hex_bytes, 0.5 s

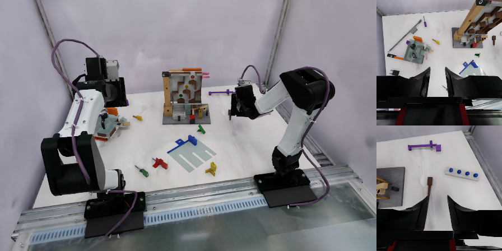R 251 648 910, 9 42 90, 100 -3 -8, 49. L -262 483 731, 4 53 85, 100 -7 0, 40. Camera 727, 0 63 77, 100 0 0

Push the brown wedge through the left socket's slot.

8946F39A57AE7BE82070486F79A72B8B78AB8248D1
